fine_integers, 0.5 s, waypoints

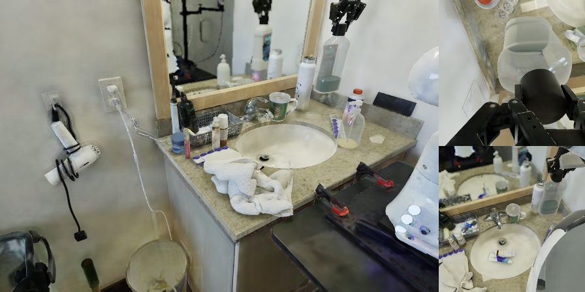R 560 -347 377, 21 -7 -98, 26 97 -2, 47. Camera -100 629 505, 72 -46 -52, -54 -84 1
55997,-34660,37746,3748,28998,-700,4683

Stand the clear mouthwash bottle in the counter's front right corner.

46542,-33731,43462,9993,27693,-1005,631
